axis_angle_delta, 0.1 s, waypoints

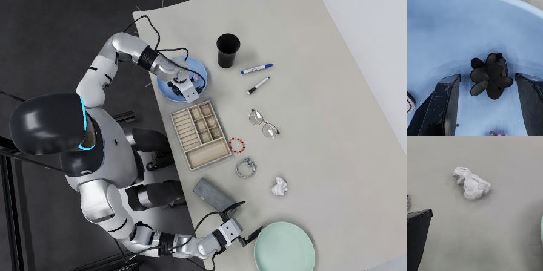R 373 -282 88, 94 29 -21, 32 -94 13, 83. L 269 211 20, -1 1 -100, -95 -30 0, 37. Camera 241 -213 913, 7 25 -97, 97 -26 0

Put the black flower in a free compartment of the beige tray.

right position: 0.0 0.0 0.0
left position: -0.1 -0.2 -0.2; rotation: -0.95 0.13 -0.27 0.8; gripper: 2.9
